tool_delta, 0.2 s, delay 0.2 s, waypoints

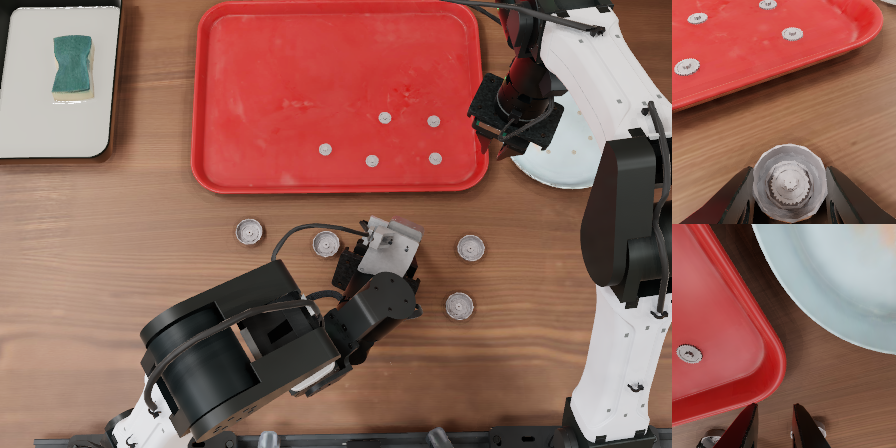R 202 843 366, -11 98 -17, 89 3 -45, 17. L 76 901 260, 36 47 81, 91 1 -42, 35. Camera 913, 0 95 30, 100 0 0

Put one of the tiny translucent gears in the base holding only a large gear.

R547535478501505498499 L500500500499500500495
